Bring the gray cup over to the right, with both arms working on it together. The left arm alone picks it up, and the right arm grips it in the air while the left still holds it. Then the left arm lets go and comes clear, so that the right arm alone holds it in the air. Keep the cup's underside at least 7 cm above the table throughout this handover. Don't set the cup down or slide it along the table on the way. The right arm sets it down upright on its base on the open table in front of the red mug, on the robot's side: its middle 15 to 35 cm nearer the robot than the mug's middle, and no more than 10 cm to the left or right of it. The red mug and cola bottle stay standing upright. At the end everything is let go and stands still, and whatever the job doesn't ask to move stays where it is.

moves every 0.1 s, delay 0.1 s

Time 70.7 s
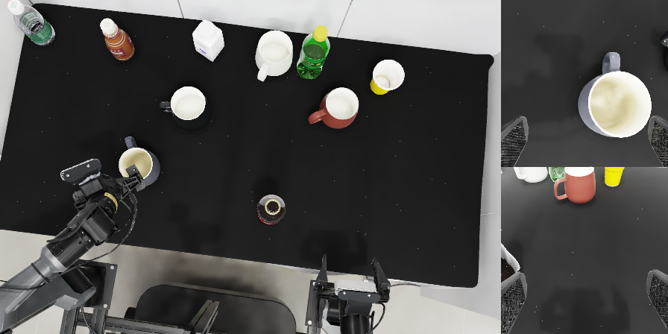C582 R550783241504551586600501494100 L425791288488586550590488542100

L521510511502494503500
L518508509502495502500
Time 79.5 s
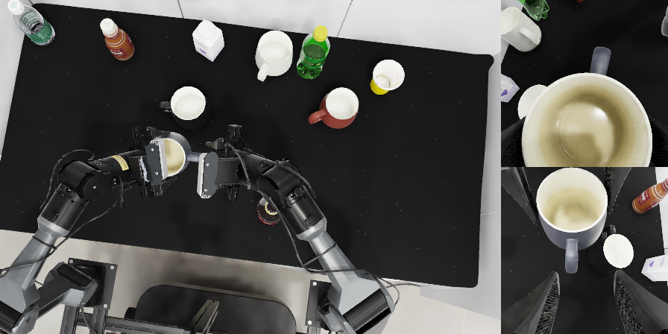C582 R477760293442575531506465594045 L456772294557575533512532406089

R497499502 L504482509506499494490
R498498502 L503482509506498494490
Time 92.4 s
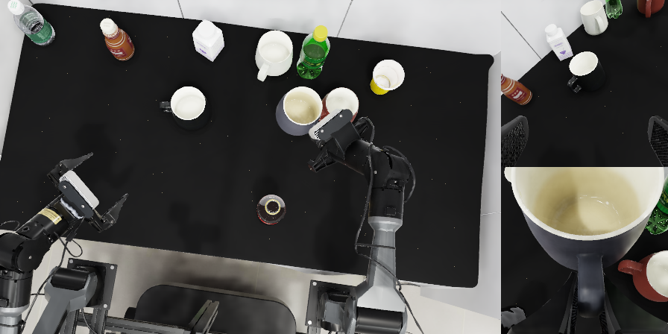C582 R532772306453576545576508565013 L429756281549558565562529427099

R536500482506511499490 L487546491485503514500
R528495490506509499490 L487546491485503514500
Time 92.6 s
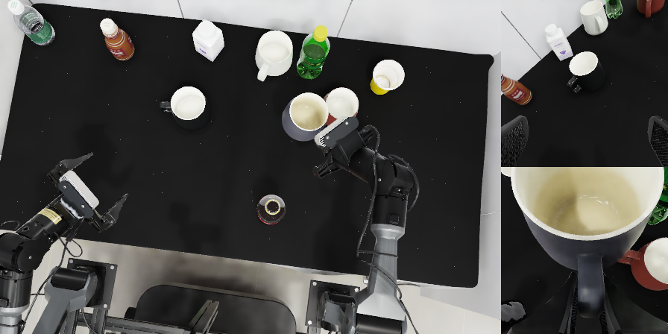C582 R536774303455576547578509562013 L428756281549559565562529427099

R525497488506508498490 L488538490488503512500
R525501484507509498490 L491528492490503509500
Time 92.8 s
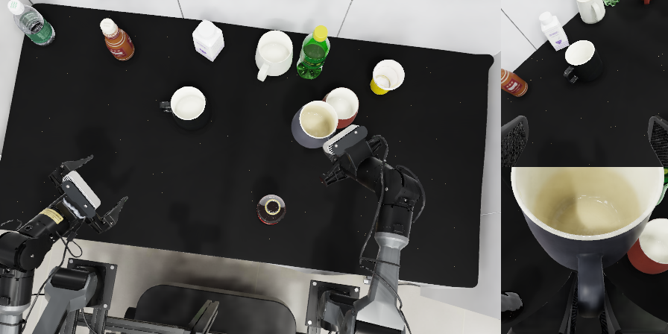C582 R540777299457577548580509559013 L427761280546564561560528425099

R527507479506510498490 L494517495493502505500
R522501487506508498490 L496512497495501504500
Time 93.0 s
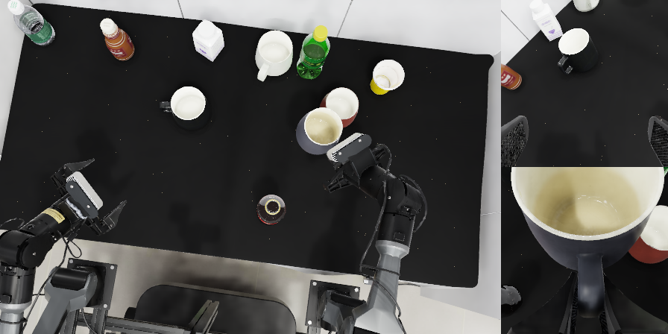C582 R543779295459577549582509556013 L426764279545567559558528424099

R519502486506508497490 L497511497496501503500
R518505483506508497490 L498510497495500502500
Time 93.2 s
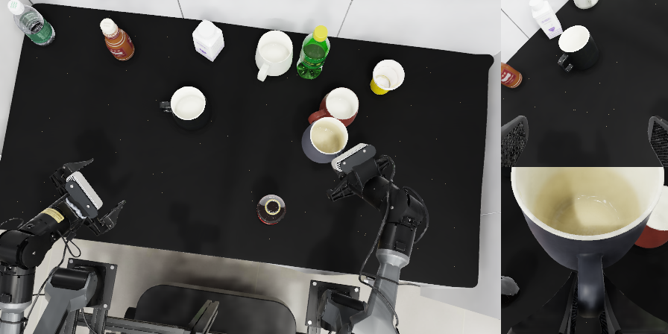C582 R545783292461577550584508554013 L426764279544568559558529424099

R519510478505509496490 L498510498495500502500
R516505486505507497490 L498510498496500502500
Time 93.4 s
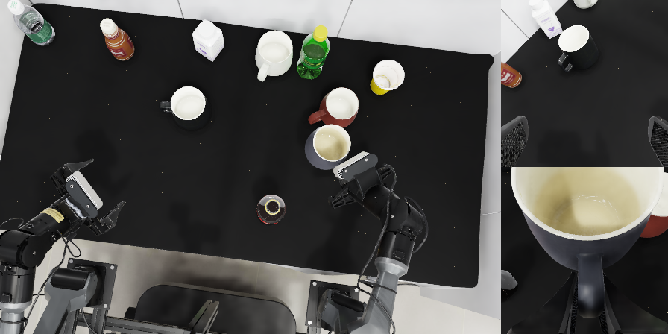C582 R547786288463578551586508551013 L426764279544568559558528424099

R514503489505507497490 L498510498496501502500
R512502490505507497490 L498510498496501502500
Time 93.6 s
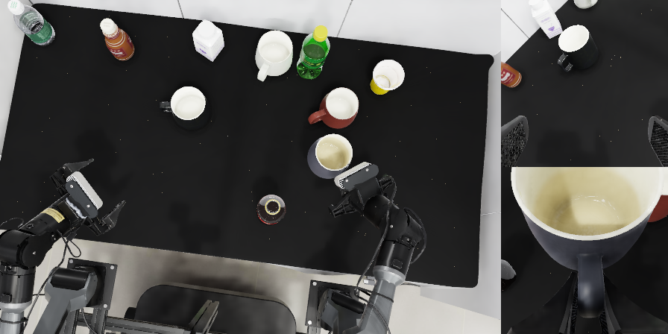C582 R548790283465578551587507549013 L426764279544568559558528424099

R511502490505507497490 L498509498496501503500
R511501491505506497490 L498509498496501502500
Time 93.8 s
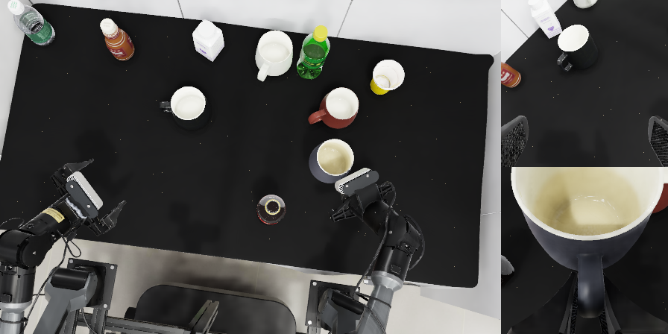C582 R549792281466579552588507547013 L426764279544568559558528423099

R511498495505505497490 L498509498496500502500
R510496497505505497490 L498509498496500502500
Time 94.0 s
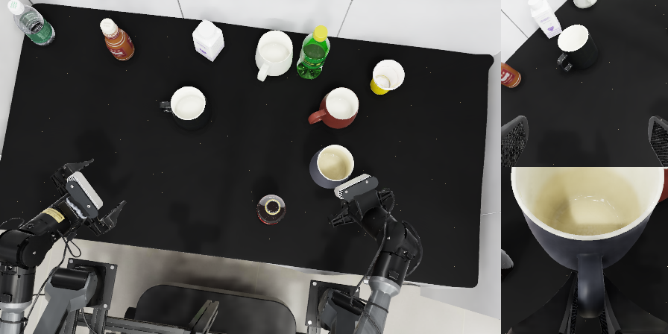C582 R549794279467579552589507546013 L426764279544568558558528423099

R509495499505504497490 L498509498496500502500
R509495499505504497490 L497509498496500502500
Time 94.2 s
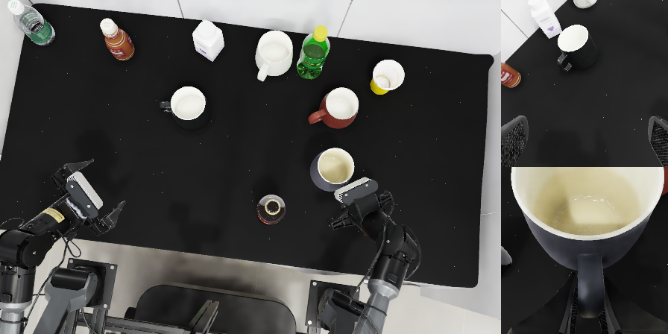C582 R549795277468579552589506545013 L426764279544568558558528423099

R509495499505504497490 L497509498496500502500
R508495500505505498490 L497509498496500503500
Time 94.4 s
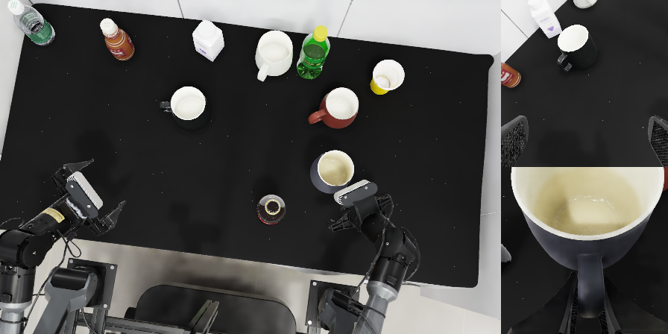C582 R549796276469579552589506544013 L426764279544568558558528423099

R508494500505505498490 L498509498496501502500
R508492502505504498490 L498509498496500502500
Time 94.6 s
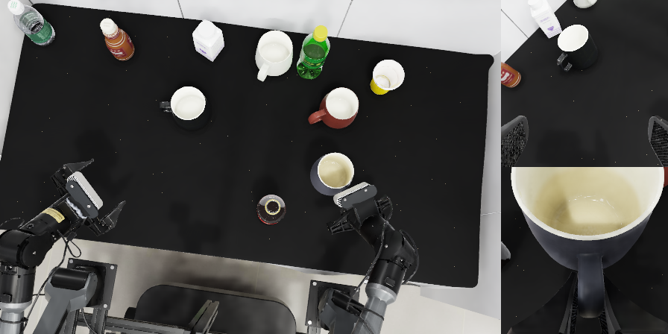C582 R549797275469580552590506544013 L426764279544568558558528423099

R508490504505503498490 L497509498496500502500
R508489505505503498490 L497509498496500502500
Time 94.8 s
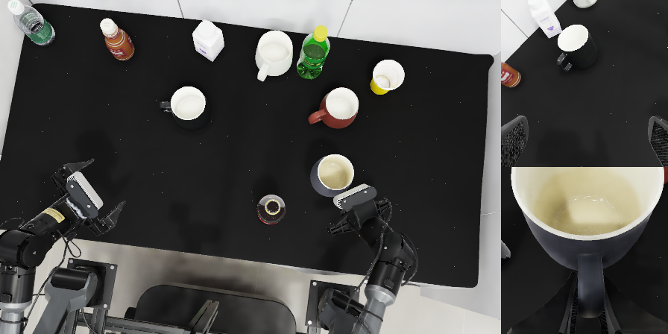C582 R550798274470580552590506543013 L426764279544568558558528423099

R508489505505503498490 L497509498496501502500
R508489505504503498490 L498509498496501502500
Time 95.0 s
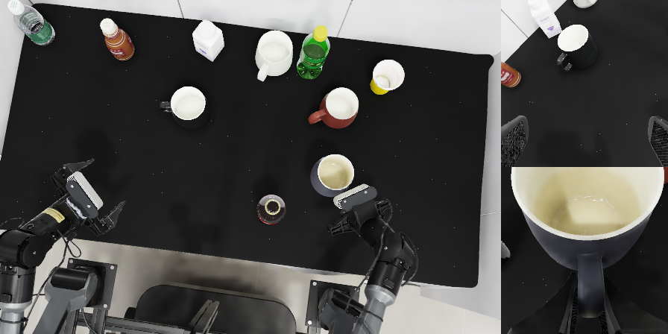C582 R550798275470579553590506543013 L426764279544568558558528423099

R507489505504503498490 L498509498496501502500
R507489505504503498490 L499509497496501502500
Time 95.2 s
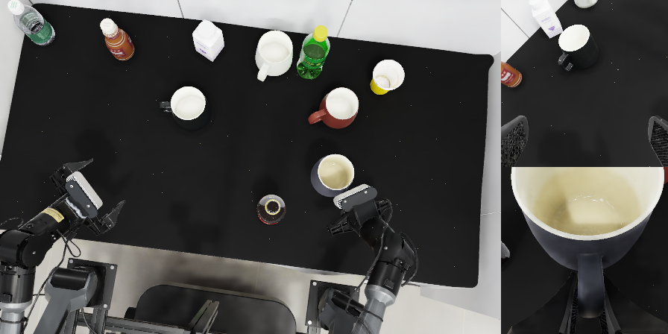C582 R550798275470579553590505543013 L426764279544568559558529424099

R507489505504503498490 L499509497496500502500
R507489505505503498490 L499509497496500502500
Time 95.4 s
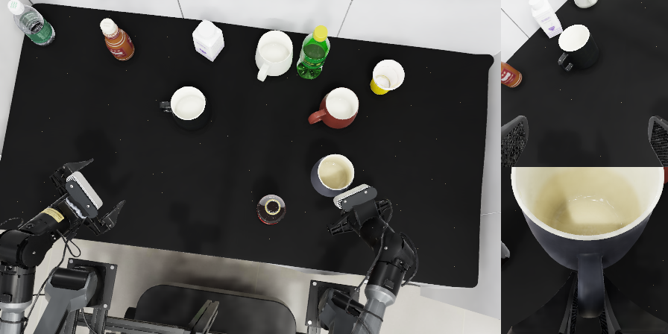C582 R550798275470579553590505543013 L426764279544568559558529423099

R508489505505503498490 L498509498496500502500
R507489505504503498490 L497508499496500502500
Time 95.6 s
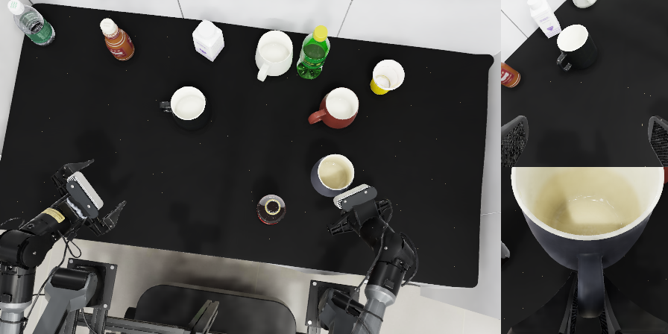C582 R550798275470579553590505543013 L426764279544568558558528423099

R507489505504503498490 L497508499496500502500
R507489505504503498490 L497508498496500502500
R507489505505503498490 L498508498496501502500
R507489505505503498490 L498508498496501502500
R508489505504503498490 L498508498496501502500
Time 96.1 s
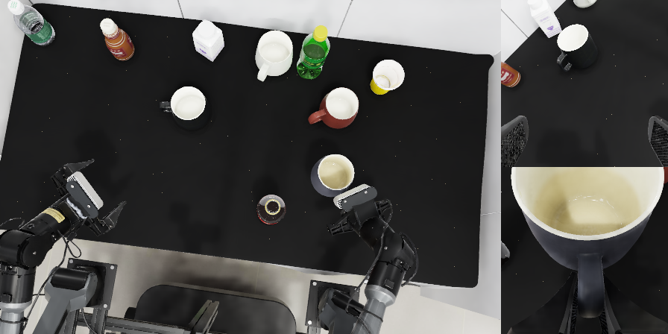C582 R550798275470579553590505543013 L426764279544568558558528423099

R507489505504503498490 L498508498496501502500
R507489505504503498490 L498508498496501502500
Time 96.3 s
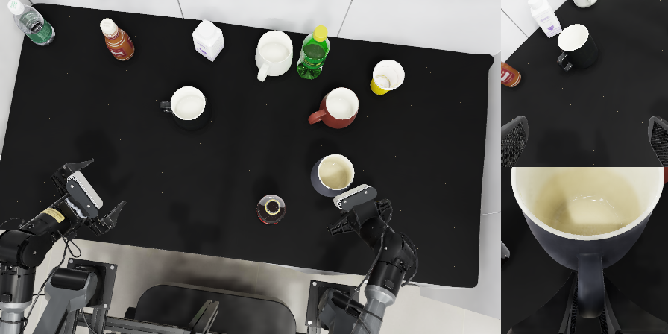C582 R550798275470579553590505543013 L426764279544568558558528423099

R509498503504504498490 L499508498496501502500
R510507500504505498490 L499509497496501502500
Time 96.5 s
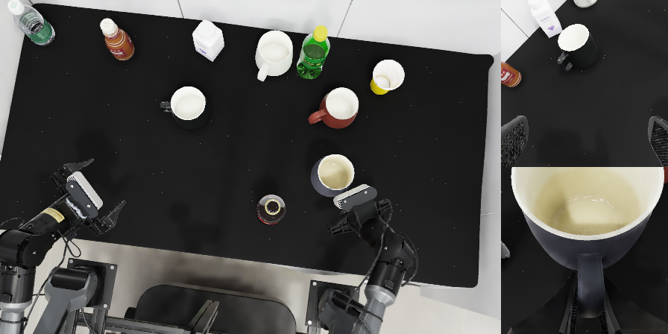C582 R550798274470579553590505543013 L426764279544568559558529423099

R511520498505508498490 L498509498496500502500
R511527498505510498490 L498508498496500502500
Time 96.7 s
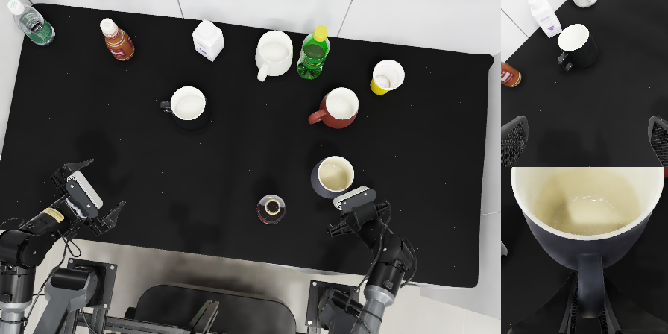C582 R550801273470580553591506542013 L426764279544568559558529423099

R512525500505510497490 L498508498496500502500
R512523503505508497490 L498508498496501502500
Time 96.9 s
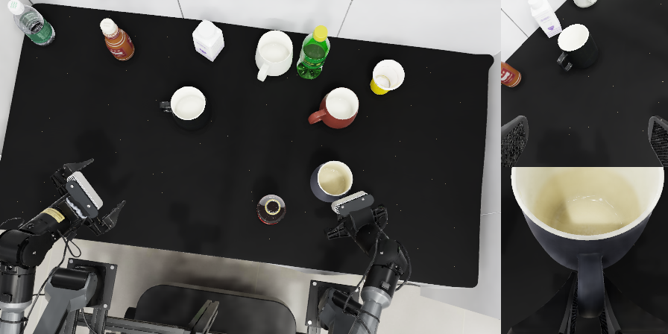C582 R550808272472579554592506538013 L426764279544568558558528423099

R512525505505506497490 L498508498496501502500
R511519506504504498490 L498509498496501502500
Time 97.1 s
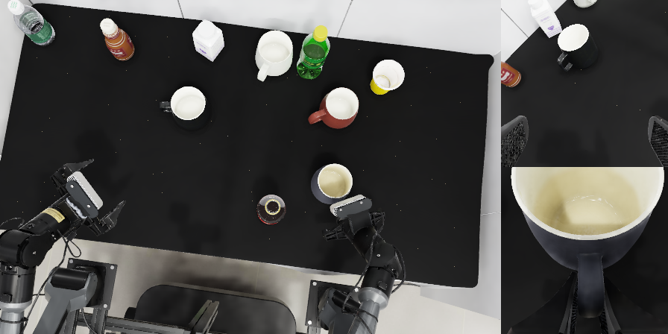C582 R550813271475579556593505536013 L426764279544568558558528423099

R510512506504503498490 L499508497496501502500
R509505506504503498490 L498508497496500502500
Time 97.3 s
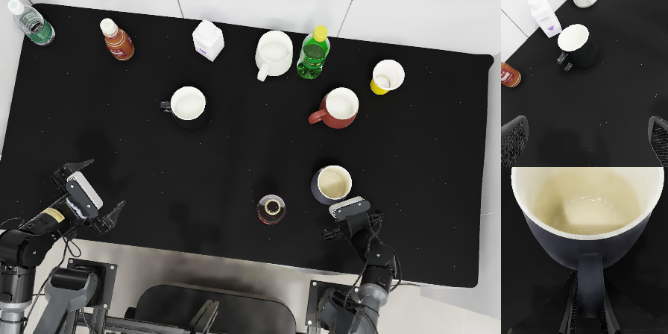C582 R551817271476579556594504534013 L426764279544568558558528423099

R508502506503502498490 L498508498496500502500
R507502505502502499490 L498508498496500502500
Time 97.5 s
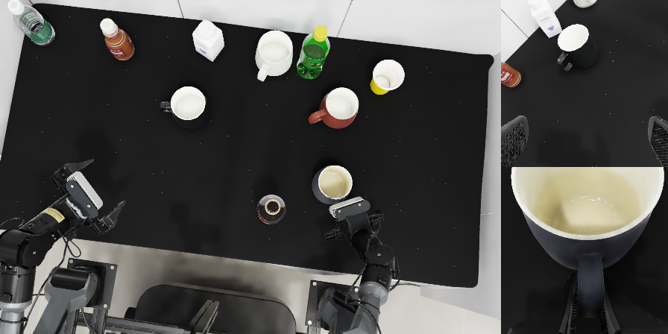C582 R552819272477578557594503534013 L426764279544568558558528423099

R507503504 L498508498496501502500
R506504503 L498508498496501502500
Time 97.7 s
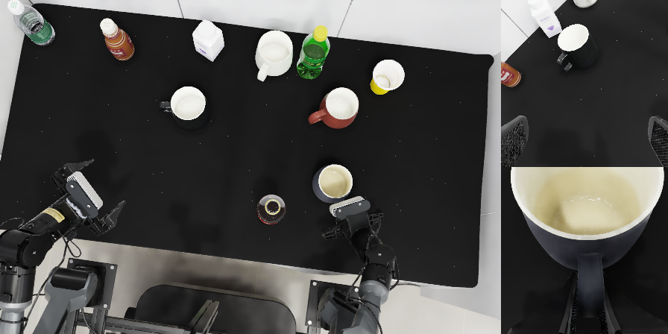C582 R552819272477578558594502534013 L426764279544568558558528423099

R506506501 L498508498496501502500
R506506499 L498508498496501502500
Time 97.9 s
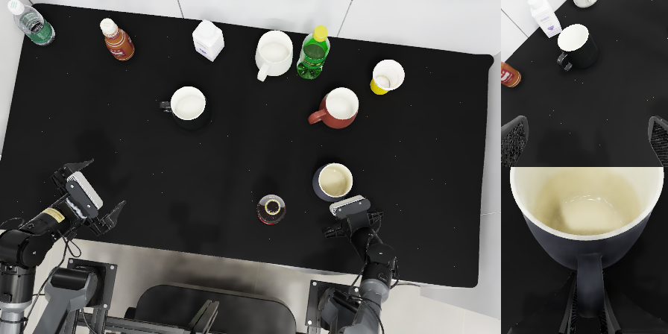C582 R552819273477577559594502534013 L426764279544568558558528423099

R505505498 L498508498496500502500
R505504498499502499532 L499509497496500502500
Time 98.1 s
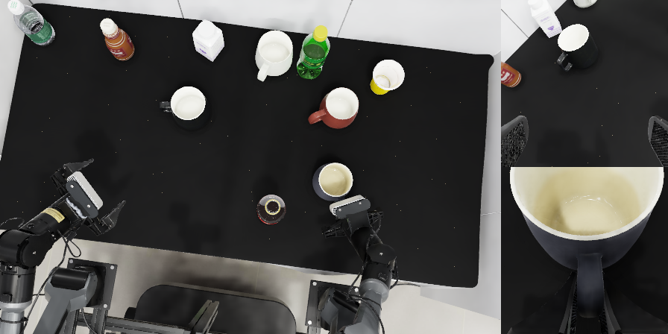C582 R552819273477576560594502534013 L426764279544568558558529423099

R506503498499502499532 L498508498496500502500
R505503498499501499523 L498508498496500502500
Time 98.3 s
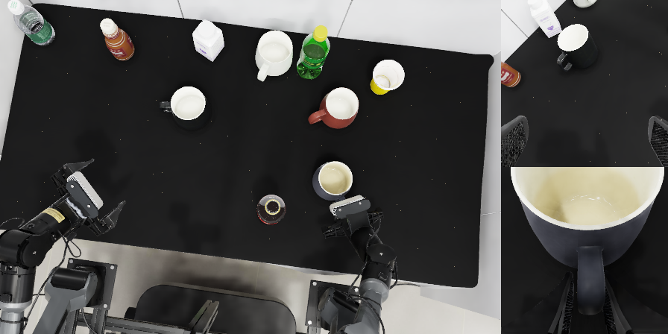C582 R553821273478577559595502533040 L426764279544568558558528423099

R503501499 L497508498496500502500
R504501499 L497508498496500502500
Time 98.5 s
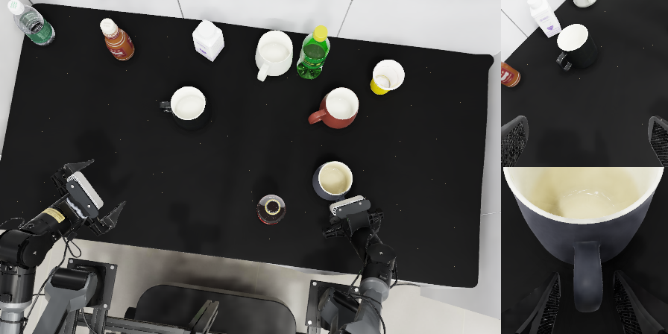C582 R553821273478577559594502533043 L426764279544568558558528423099

R504500499 L497508498496500502500
R504500499 L498508498496501502500
